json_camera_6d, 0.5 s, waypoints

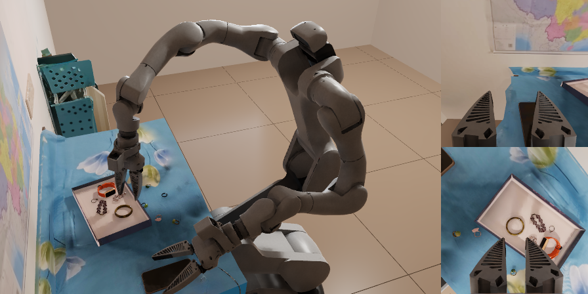R -326 165 1529, -10 86 50, -92 -26 28, 55. L -164 353 1192, -87 48 -4, -33 -53 78, 119. Base. Camera 1060, 0 -83 -56
{"right": {"position": [-0.326, 0.165, 1.529], "rotation": [-0.371, 0.436, -0.820, -0.924, -0.264, 0.277], "gripper": 0.055}, "left": {"position": [-0.164, 0.353, 1.192], "rotation": [-0.356, -0.694, -0.626, -0.331, -0.532, 0.779], "gripper": 0.119}, "base": [0.000, 0.000, 0.000]}

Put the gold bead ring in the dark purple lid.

{"right": {"position": [-0.275, 0.101, 1.617], "rotation": [-0.393, 0.520, -0.759, -0.920, -0.223, 0.323], "gripper": 0.033}, "left": {"position": [-0.164, 0.353, 1.192], "rotation": [-0.357, -0.693, -0.626, -0.333, -0.532, 0.779], "gripper": 0.119}, "base": [0.000, 0.000, 0.000]}
